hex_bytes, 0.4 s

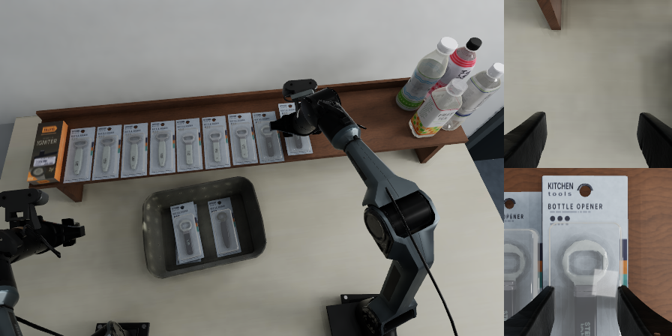R 134 714 484, -6 92 38, 99 1 13, 47. L -409 699 200, -5 90 43, 99 0 13, 66. Camera 902, 2 89 45, 100 -2 0

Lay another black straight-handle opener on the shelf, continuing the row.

79B7FE90B7ED7BB7F2A3F800800800800800800548
